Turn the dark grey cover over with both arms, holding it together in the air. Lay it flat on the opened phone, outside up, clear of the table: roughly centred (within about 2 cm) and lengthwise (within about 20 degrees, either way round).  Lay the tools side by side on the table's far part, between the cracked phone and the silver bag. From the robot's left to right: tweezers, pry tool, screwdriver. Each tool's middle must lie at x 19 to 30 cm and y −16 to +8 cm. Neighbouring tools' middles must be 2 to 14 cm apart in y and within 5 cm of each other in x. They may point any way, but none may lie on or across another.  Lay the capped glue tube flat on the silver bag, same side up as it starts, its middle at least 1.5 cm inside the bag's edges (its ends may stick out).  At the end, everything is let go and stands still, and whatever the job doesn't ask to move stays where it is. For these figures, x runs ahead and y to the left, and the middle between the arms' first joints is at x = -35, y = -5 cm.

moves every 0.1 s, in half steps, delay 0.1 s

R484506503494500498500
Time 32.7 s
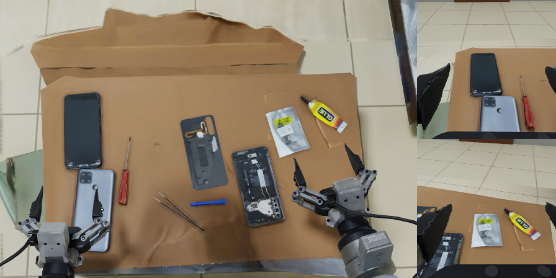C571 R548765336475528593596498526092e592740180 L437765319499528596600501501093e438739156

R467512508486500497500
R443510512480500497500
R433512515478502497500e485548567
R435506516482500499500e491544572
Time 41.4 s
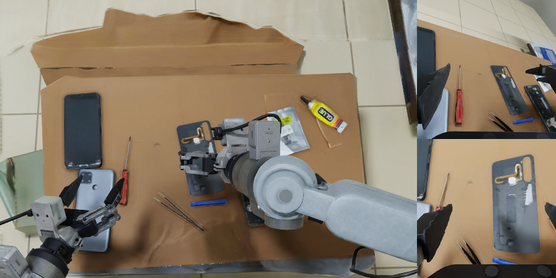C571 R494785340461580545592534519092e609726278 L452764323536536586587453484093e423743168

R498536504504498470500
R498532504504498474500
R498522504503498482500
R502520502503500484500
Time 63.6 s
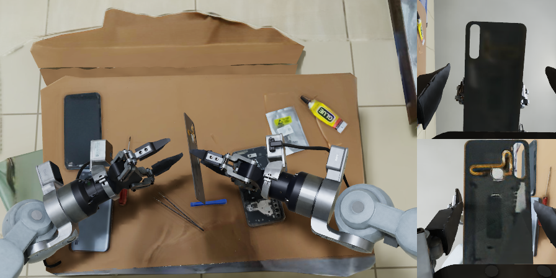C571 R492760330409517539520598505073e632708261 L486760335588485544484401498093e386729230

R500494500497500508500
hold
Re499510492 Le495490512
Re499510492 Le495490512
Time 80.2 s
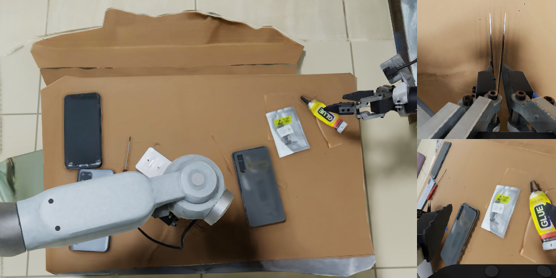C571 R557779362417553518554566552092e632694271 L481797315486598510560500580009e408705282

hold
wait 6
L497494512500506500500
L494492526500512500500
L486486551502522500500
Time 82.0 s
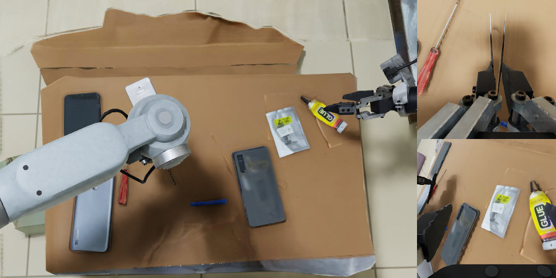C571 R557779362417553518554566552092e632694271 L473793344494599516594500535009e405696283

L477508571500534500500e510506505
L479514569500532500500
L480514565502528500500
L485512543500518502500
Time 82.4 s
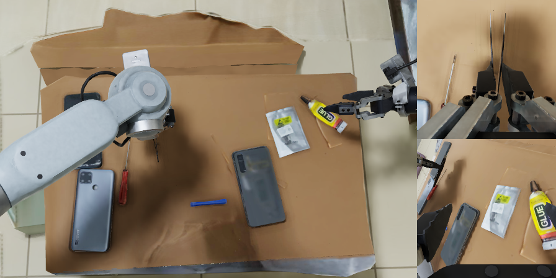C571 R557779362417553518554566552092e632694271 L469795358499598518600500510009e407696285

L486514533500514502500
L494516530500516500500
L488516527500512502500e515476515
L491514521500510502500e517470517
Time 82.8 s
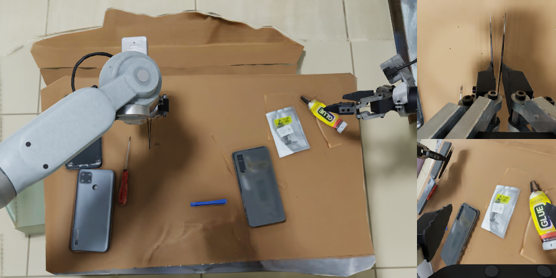C571 R557779362417553518554566552092e632694271 L467798363500599517600500500009e409695287

L491508517500508502500
L493512512
L497514508500504500500e513480511
L500518504e515474513
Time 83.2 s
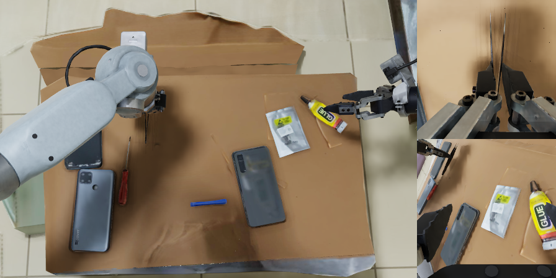C571 R557779362417553518554566552092e632694271 L466800366501599517600500496009e411692288

L493514508
L498510504
L500508502500502500516
L500506500500502500516e513472511
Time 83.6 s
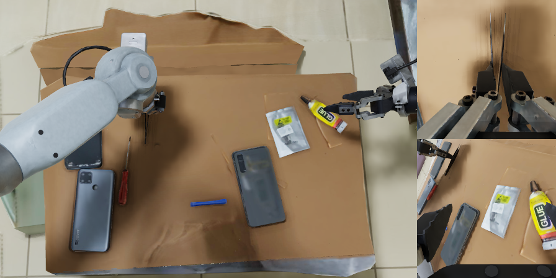C571 R557779362417553518554566552092e632694271 L466802367501598517600500495011e413689290

L500504498500502502513e513472511
L498498504502502504505
hold
hold
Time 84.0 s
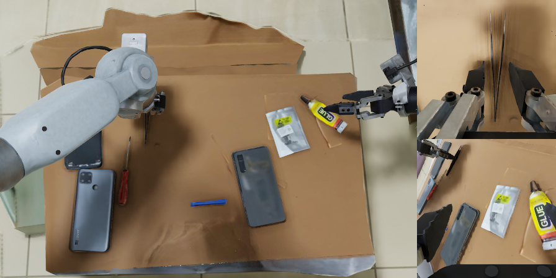C571 R557779362417553518554566552092e632694271 L466802367501598518600500495024e414686291

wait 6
L500482498
L500466498
L509452491502512498521
L517450479502522496521e482444495
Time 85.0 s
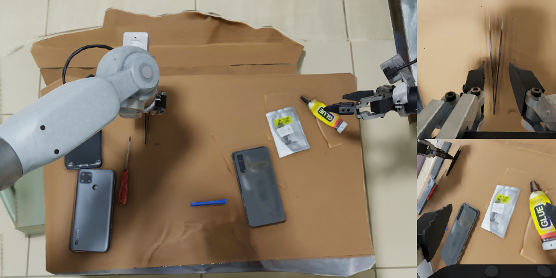C571 R557779362417553518554566552092e632694271 L466797366500598518600502491029e413682291

L531466464502530496516e486442495
L529480456502536498506
L530492448500538496500
L531488452502538496500
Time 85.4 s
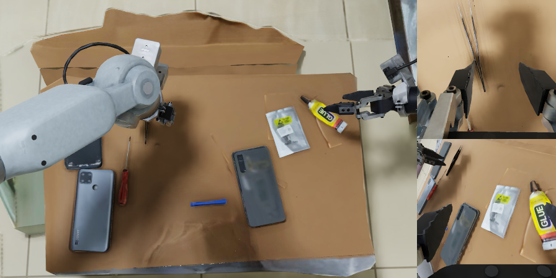C571 R557779362417553518554566552092e632694271 L472793359506598519595500470045e410674290

L531490452502538496500e500452498
L533494450500538496500e508448501
L527496452502538498500
L531496450502536498500
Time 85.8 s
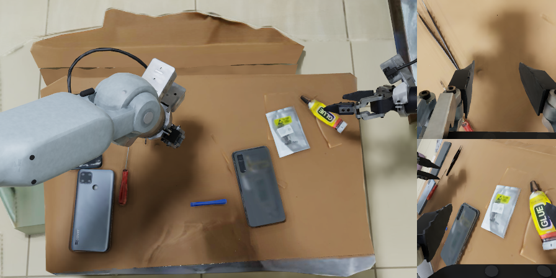C571 R557779362417553518554566552092e632694271 L480791349515597518581498441045e410667289

L531498450502536496500e512464501
L531500452502538496500e520456505
L527504452502538498500
L531506452502536498500
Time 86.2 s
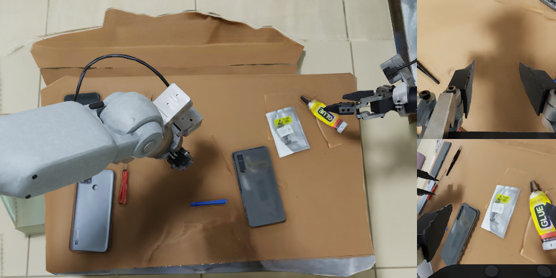C571 R557779362417553518554566552092e632694271 L486792339522596515561498421045e412661289

L531506452502536498500e531468510
L533506450502538496500e537464513
L527510454502538498500
L523514455500532500500
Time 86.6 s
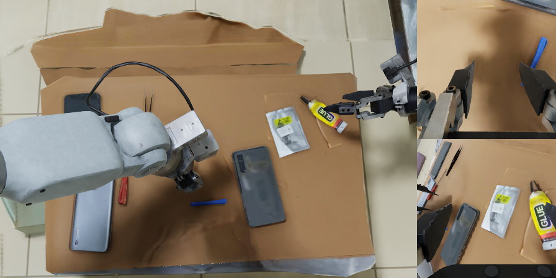C571 R557779362417553518554566552092e632694271 L493794330527596510537499407045e417657291

L518508471500522500500
L514506477500518498500
L513506479502518498500
L513506479500516498500
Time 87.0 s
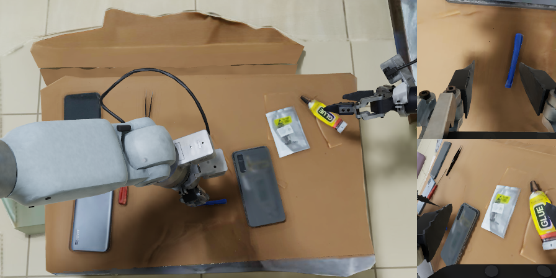C571 R557779362417553518554566552092e632694271 L496795325529595507524500403045e419656292

L511504481500512498500
L507504486500510500500
L505504490500506500500
L507502492500506500500
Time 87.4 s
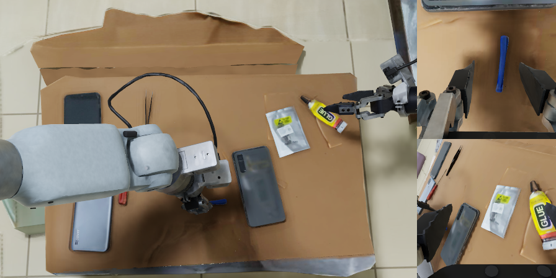C571 R557779362417553518554566552092e632694271 L499796322530595505515500401045e421657293

L507504490500508500500
L509504487500510498500e494512500
L505504488500508500500e490514499
L505500492
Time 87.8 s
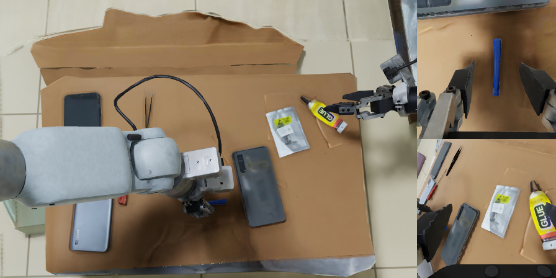C571 R557779362417553518554566552092e632694271 L500797320530595504509501400045e421657293

L506496500
hold
hold
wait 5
L500506500500498498473
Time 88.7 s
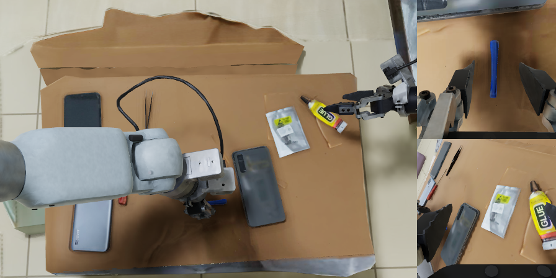C571 R557779362417553518554566552092e632694271 L500797319531595503508501400045e421659293

L500512500500498498473
L498510502500500500480
L498510504500500500494
L498514502
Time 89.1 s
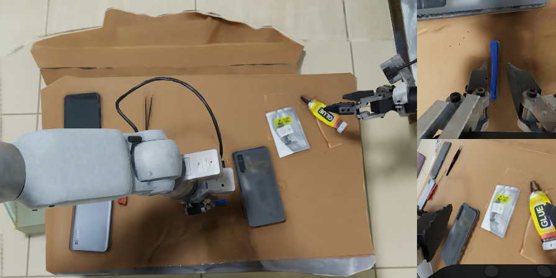C571 R557779362417553518554566552092e632694271 L501799320532595504509501400019e420660293

L498512498
L498512498e494518500
L500514500e492520499
L500510500
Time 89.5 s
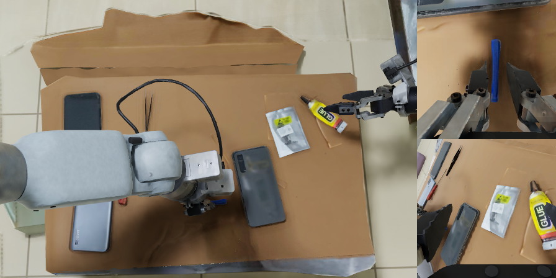C571 R557779362417553518554566552092e632694271 L500802319531595503509500400019e420662294

L500504504
L500504504
L500504500
L500504500
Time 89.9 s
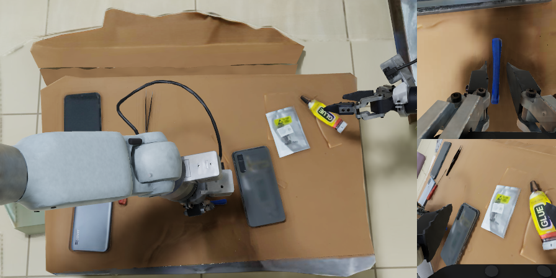C571 R557779362417553518554566552092e632694271 L500802320531595503509500400019e420664294

L500504500
L500504502
L500504502
L500506502
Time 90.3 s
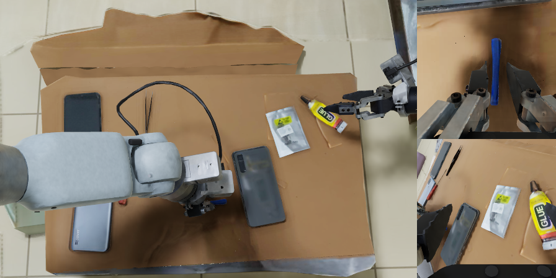C571 R557779362417553518554566552092e632694271 L500803320532595503509500400019e420664294

L500506500
L500500500
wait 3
L500502500500500500495
L500502500500500500495
L500502500500500500494
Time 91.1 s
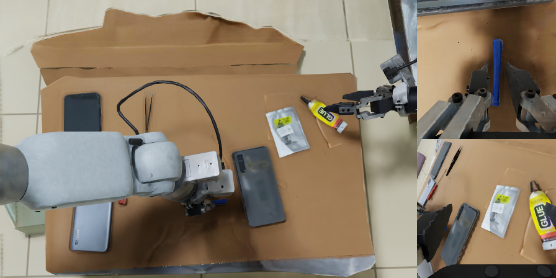C571 R557779362417553518554566552092e632694271 L501803320532595503509500400016e420664294

L500504500
L500504500500500500492
L500504500500500500493
L498496500
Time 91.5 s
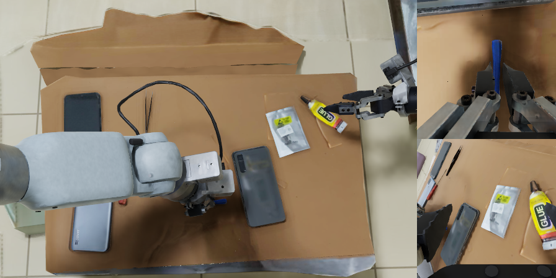C571 R557779362417553518554566552092e632694271 L501803320532595503509500400009e420664294

L498490500
L498472500e485488491
L498458500e481478489
L504468502
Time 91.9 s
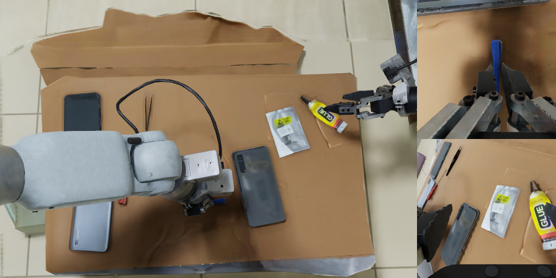C571 R557779362417553518554566552092e632694271 L500799320531595503509500400009e418663293

L504488500
hold
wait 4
L497496508500494500500
L493494518500486500500
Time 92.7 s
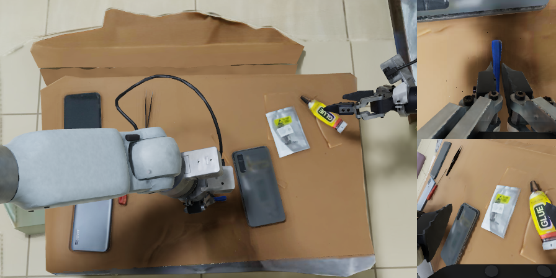C571 R557779362417553518554566552092e632694271 L500797320532595503511500401009e417661292

L488490533502476500500
L483488543500468500500
L483488547500464500500
L483488551502462500500e500488498
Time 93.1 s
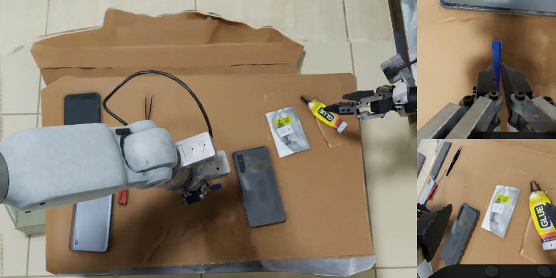C571 R557779362417553518554566552092e632694271 L497795328530595510533500406009e414662291

L483492547502464500500e508484501
L477494551502466502500
L477496549500464502500
L479496549502464500500
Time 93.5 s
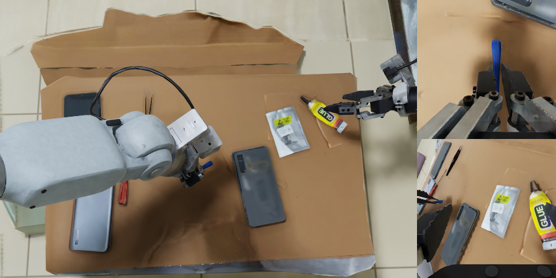C571 R557779362417553518554566552092e632694271 L493793337526595517557499418009e414661291

L481498549502464500500e514492505
L481500547500464500500e521490509
L476500553502466504500
L476504553502464502500
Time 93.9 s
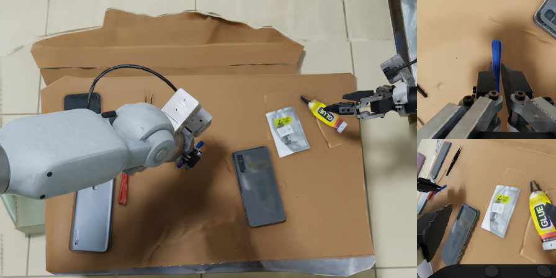C571 R557779362417553518554566552092e632694271 L488793346520595524577500436009e416662291

L485504549502464500500
L483506549500464500500
L483508549500464502500
L481510551502464502500
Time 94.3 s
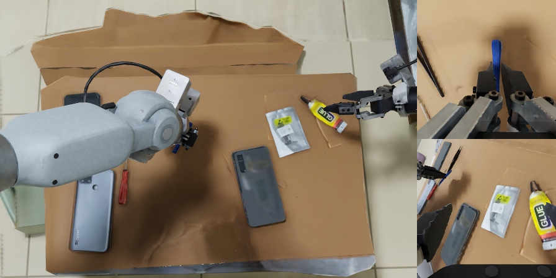C571 R557779362417553518554566552092e632694271 L484794355512595528592500460009e418665293

L483512549502464500500
L481512547502466500500
L490508531502480502500
L492510524500486502500
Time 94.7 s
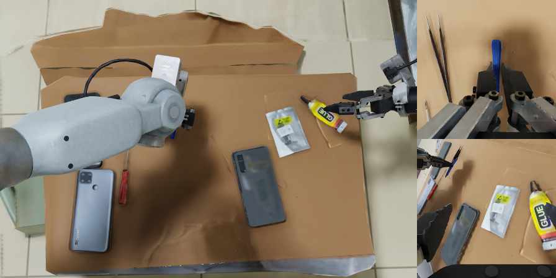C571 R557779362417553518554566552092e632694271 L481796363506595530598500481009e420671294

L493514522500484500500e500538502
L490514523502484500500e494544500
L493512518500486500500
L495506514500492500500
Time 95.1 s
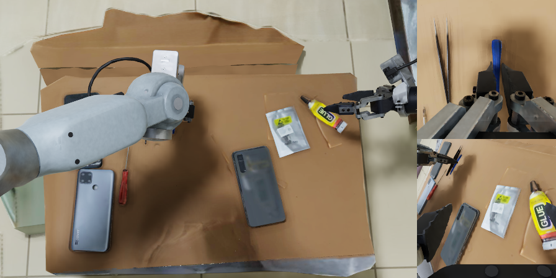C571 R557779362417553518554566552092e632694271 L480799366502595530600500491009e420676295

L499506510
L500512504500498500500e496526498
L500516504e494532496
L498516504500496500500
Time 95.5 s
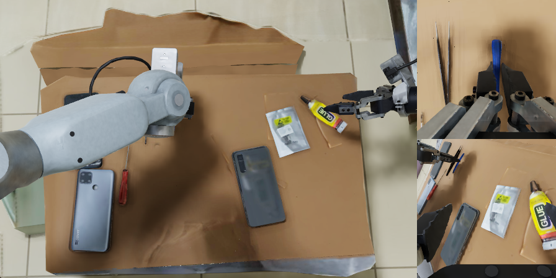C571 R557779362417553518554566552092e632694271 L480801367503595530600500493009e421679295

L496510506
L498504504502498502517
L502502502502500502517
L502502500500500500514
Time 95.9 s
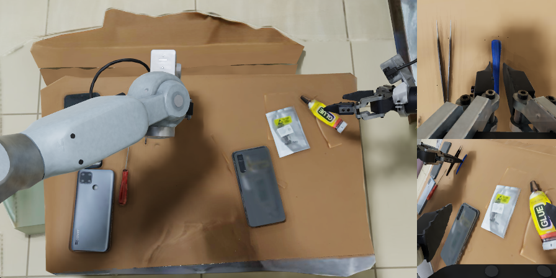C571 R557779362417553518554566552092e632694271 L479802368501595531600500495020e420682294

L500502498500500500505e496510498
hold
hold
hold
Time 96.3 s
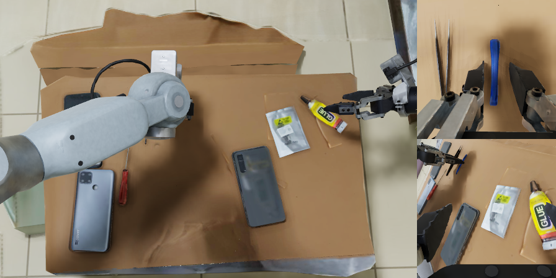C571 R557779362417553518554566552092e632694271 L480802368502595531600500495025e420682294

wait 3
L500482500
L498464498
L486448477504500498526
L471446454508500499526
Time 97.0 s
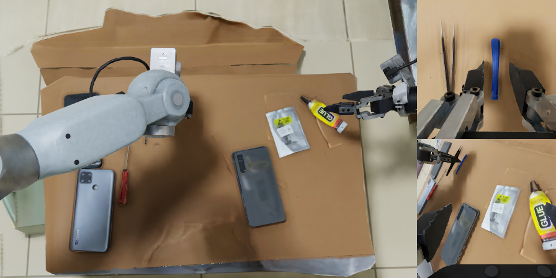C571 R557779362417553518554566552092e632694271 L478798367501595531600500495028e417680293

L466466438508502501519e425484459
L471484432508504501506e431498457
L473494430508502499500
L471498432508502499500
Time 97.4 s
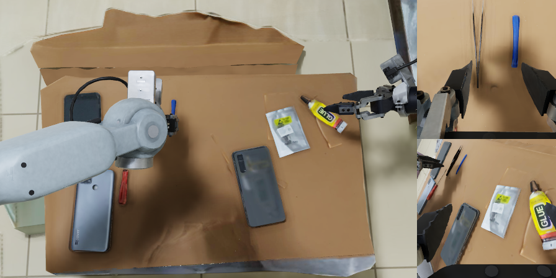C571 R557779362417553518554566552092e632694271 L470791355501592539600501495050e402676284

L467504432508502499500
L466506434506502500500
L470510436506500500500
L474512446506500500500e461518459
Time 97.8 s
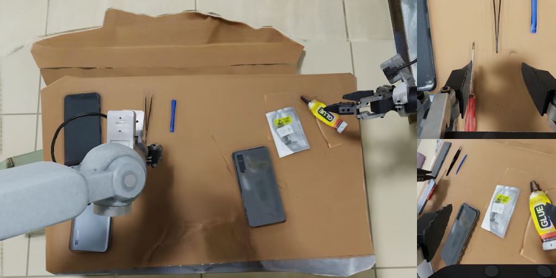C571 R557779362417553518554566552092e632694271 L462791343501589545600501495050e392677276

L477516452504502500500e466520464
L484512463
L488508471502500498500
L493508481
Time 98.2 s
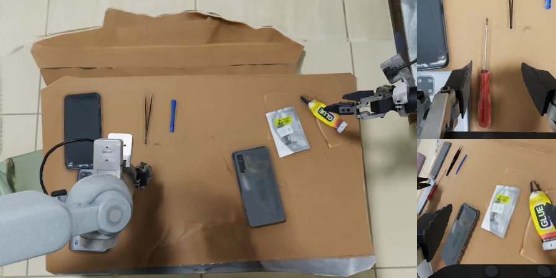C571 R557779362417553518554566552092e632694271 L458793336502588548600501494050e387679270

L493508483
L493506485502500500500
L491508483
L493510481
